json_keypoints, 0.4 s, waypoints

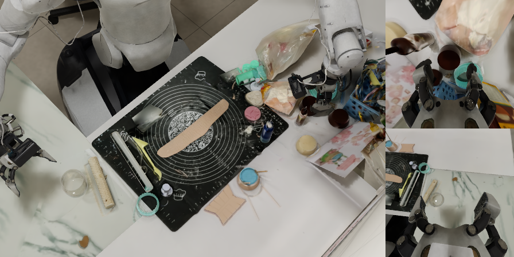R 355 -451 204, 75 30 -59, 38 -92 1, 120. L 420 415 46, 2 -20 -98, -95 29 -8, 78. Camera 952 -301 1424, -40 21 -89, 46 89 0
{"right": {"points": [265.3, -487.3, 274.5, 328.6, -385.9, 203.5, 382.2, -515.4, 204.8]}, "left": {"points": [417.7, 439.3, 163.3, 373.1, 429.0, 42.1, 466.2, 400.7, 49.5]}}

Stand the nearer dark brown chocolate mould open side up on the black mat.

{"left": {"points": [417.2, 435.1, 146.2, 372.8, 426.5, 24.9, 465.6, 398.7, 31.8]}}
